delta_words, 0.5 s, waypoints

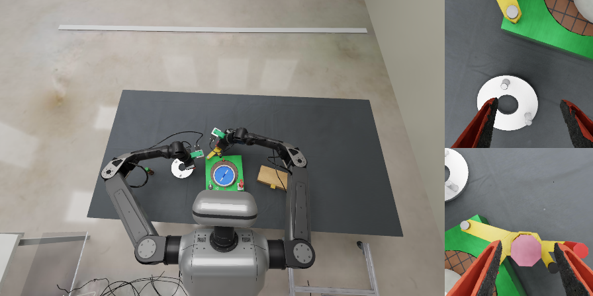R -20 1073 458, -46 85 26, 47 -1 88, 49. L -175 1084 340, 16 99 6, 34 0 -94, 59. Camera 1225, 0 93 37, 100 0 0

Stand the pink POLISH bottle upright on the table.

R down 30 near 2 tipaway 0 open 1 L right 0 open 1
